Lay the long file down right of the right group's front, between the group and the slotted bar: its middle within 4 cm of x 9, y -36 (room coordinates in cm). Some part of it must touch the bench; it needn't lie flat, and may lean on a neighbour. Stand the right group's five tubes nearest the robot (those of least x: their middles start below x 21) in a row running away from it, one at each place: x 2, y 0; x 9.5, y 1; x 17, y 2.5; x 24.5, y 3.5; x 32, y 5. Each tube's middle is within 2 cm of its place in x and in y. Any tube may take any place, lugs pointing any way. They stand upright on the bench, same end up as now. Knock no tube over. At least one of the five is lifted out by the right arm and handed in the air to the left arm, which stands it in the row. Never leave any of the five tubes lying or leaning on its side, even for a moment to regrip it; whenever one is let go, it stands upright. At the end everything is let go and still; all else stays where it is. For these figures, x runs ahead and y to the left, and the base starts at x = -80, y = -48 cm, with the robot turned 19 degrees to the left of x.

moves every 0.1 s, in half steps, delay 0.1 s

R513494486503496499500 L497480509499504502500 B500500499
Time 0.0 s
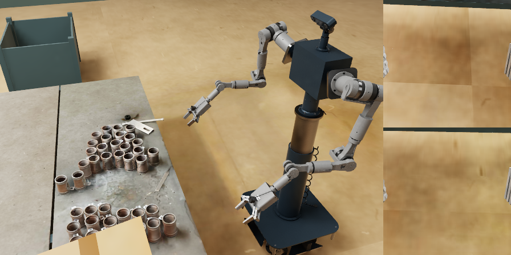C535 R488843743430568477468500595082e615789788 L555840539427565479469497595082e686789578 E500536

R526484469503492497500 L499460508497506503500
R548472440506488496495 L496440518496508505500
R567464417509482492495 L496428524496510507500e521490452
R575460403507480492492e501500485 L493422525497512509500e522486442
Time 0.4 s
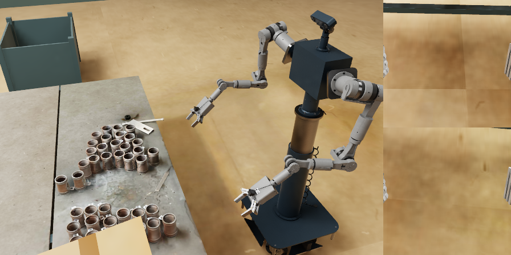C535 R499839733437573475459497591076e616789785 L552828546423561483475495597082e687788575 E500536

R575458405509480492500e490498492 L497424522496514507500
R576460408509478492495 L495426521494512506500
R574456403509478492500 L492420525495512509500
R576458401509480492494 L493422527497512508500e499488460
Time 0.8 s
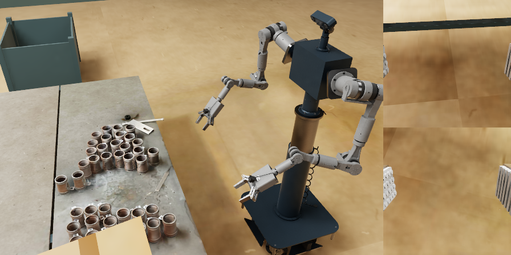C535 R516832714447580472446493584069e614789780 L550812553418556490485496599082e688786567 E500536

R577456399507480492500e455494472 L493422525496510507500e494486456
R579458400508478490495e438490479 L493420527493512508500
R570456406509476492500 L493422527495512509500
R574456401507478492494 L491422526497512509500
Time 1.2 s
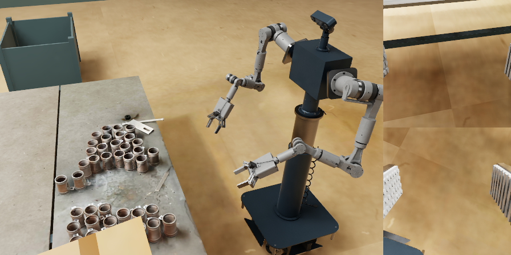C535 R535824692459586471432492573063e605787769 L548793561414551497495497600082e685784560 E500536

R579456398507478492500e447480433 L491420527497512508500
R579456398507478492494e436472434 L494434519496508507500
R573456402509478492500 L493444514496506507500
R577456397507478492494 L498474506
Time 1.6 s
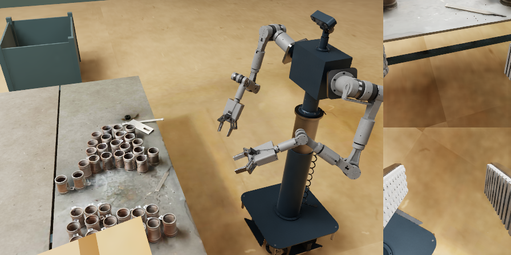C535 R549817675468591472423492563056e597783755 L546781566412547502501498600082e681783556 E500536

R580456396508478490500e458456407 L500492494
R581458399508478490494e452446412 L503500491
R576456401509476492500 L503502491
R581456399508476490495 L503502492
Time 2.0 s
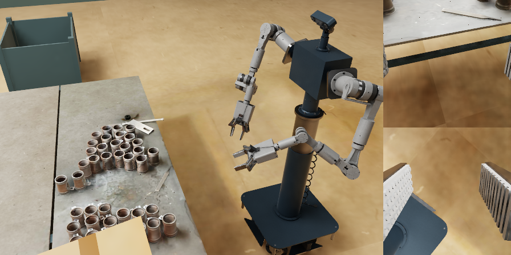C535 R568809653481595476413495548048e588770733 L546780567411546503502498600082e680782556 E500536

R583456397508478490500e452418410 L504500493
R580458402507478492494e433398418 L502500494
R573458409508478494500 L501500496
R553466431506484496500
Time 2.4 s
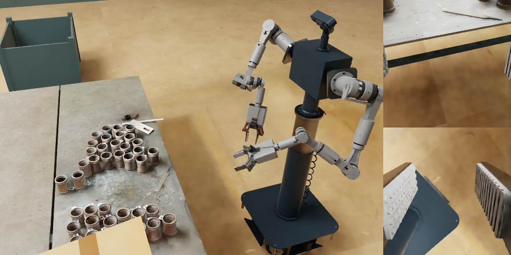C535 R585802634491597480406499535041e581754718 L546780566411546502502498600082e680782556 E500536

R538474450503488497500e471422454
R517486474501494498500e481454476
R501492490 Le501496490
R503496497 Le501496490
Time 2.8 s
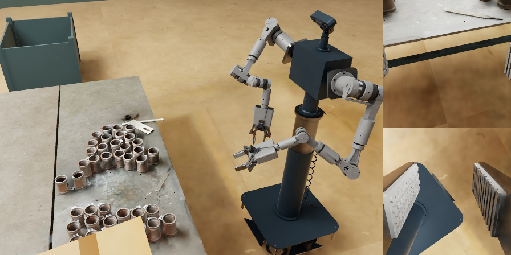C535 R588800630492598480405499532041e577745711 L546780565411546502502499600082e681782555 E500536

R506496496
R506496496
R506496496
R503498497
hold
B505500500
B510500500
B515499500
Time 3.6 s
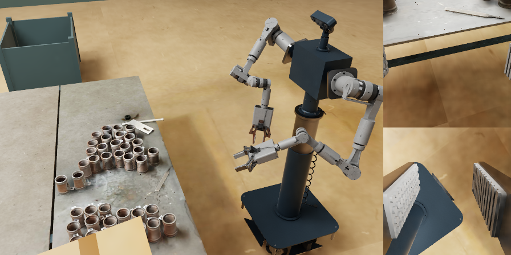C535 R587800629493598481405499532041e575745711 L546780565411547502502499600082e679782554 E500536

B518499500
B519499500
B519499500
B519499500
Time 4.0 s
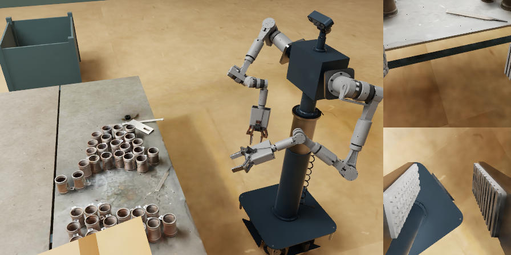C535 R583800628493598481405499532041e572745710 L541780564411547502502499600082e676782553 E500536

B518499500
B518499500
B518499500
B518499500
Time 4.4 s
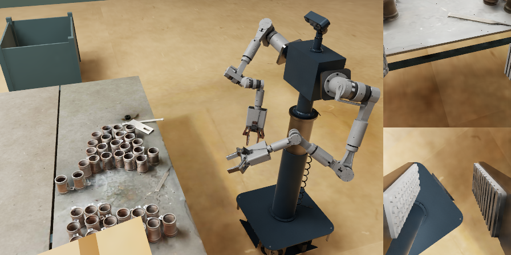C535 R577800626493598481405499532041e566745708 L536780562411546502502499600082e670782551 E500536

B519499501
B519499501
B519499500
B518499500
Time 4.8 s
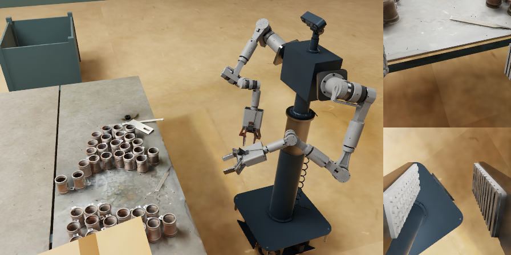C535 R573800625493598481405499532041e562745707 L532780561411546502502499600082e666782550 E500536

B518499500
B518499500
B518499500
B519499500
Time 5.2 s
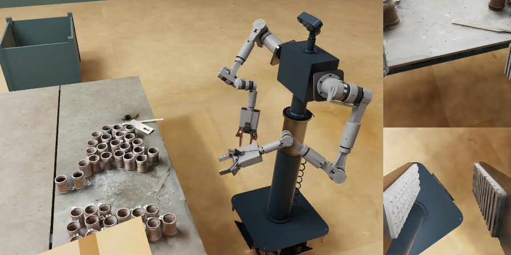C535 R568800623493598481405499532041e557745705 L527780559411546502502499600082e661782548 E500536

B519499500
B519499500
B519499500
B518499501
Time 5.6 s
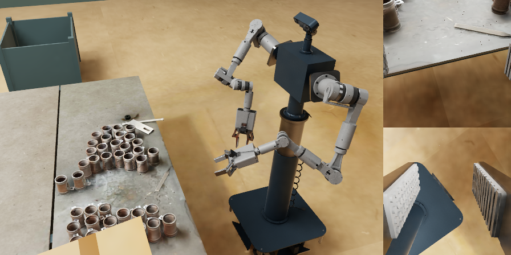C535 R563800622493598481405499532041e552745704 L522780557411546502502499600082e656782547 E500536

B518498501
B518498500
B518498500
B518499500
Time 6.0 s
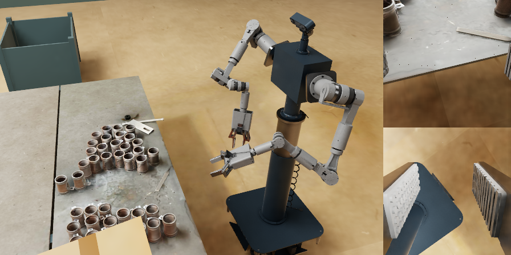C535 R559800621493598481405499532041e548745702 L517780556411546502502499600082e652782545 E500536

B518499500
B519499500
B519499501
B519499500
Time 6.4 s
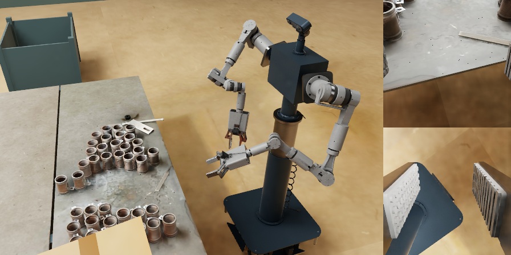C535 R554800619493598481405499532041e543745701 L513780555411546502502499600082e647782544 E500536

B519499500
B518499500
B518499500
B518499501
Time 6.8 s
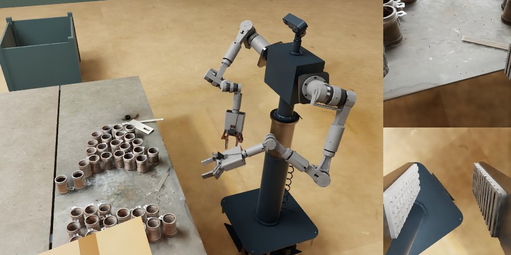C535 R549800618493598481405499532041e538745699 L508780553411546502502499600082e642782542 E500536

B518499500
B518499500
B519499500
B519499500
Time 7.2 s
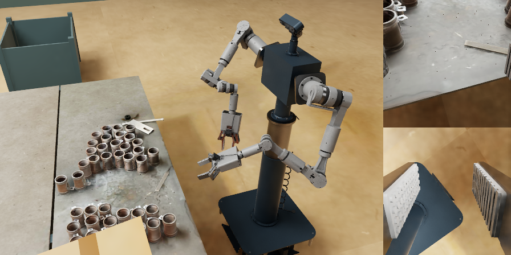C535 R544800616493598481405499532041e533745698 L503780552411546502501499600082e638782541 E500536

B519499501
B519499501
B518499500
B518499500
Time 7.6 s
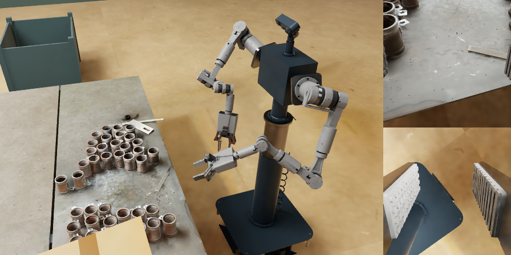C535 R539800614493598481405499531041e528745696 L498780550411546502501499600082e632782539 E500536

B518499500
B518499500
B518499501
B518499501
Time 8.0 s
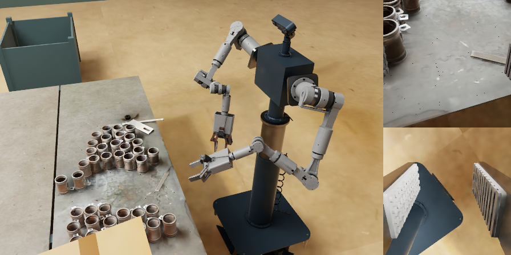C535 R535800613493598481405499531041e524745695 L494780549411546502501499600082e628782538 E500536

B518498500
B519498500
B519498500
B519499500
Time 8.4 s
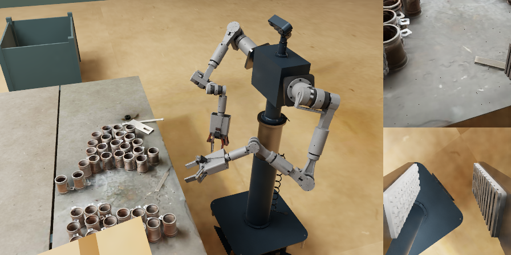C535 R530800611493598481405499531041e519745693 L489780547411546502501499600082e623782536 E500536

B519499500
B518499500
B518499500
B518499500
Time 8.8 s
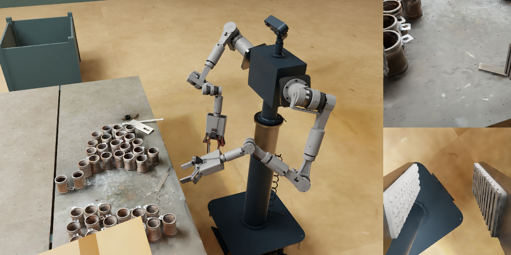C535 R525800610493598481405499531041e514745692 L484780545411546502501499600082e618782535 E500536

B518499500
B519499501
B519499501
B519499500
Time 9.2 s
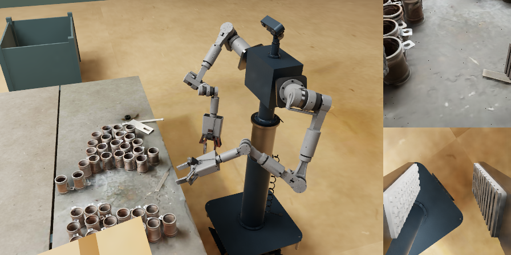C535 R521800608493598481405499531041e509745690 L480780544411546502501499600082e614782533 E500536

B518499500
B518499500
B518499501
B518499501
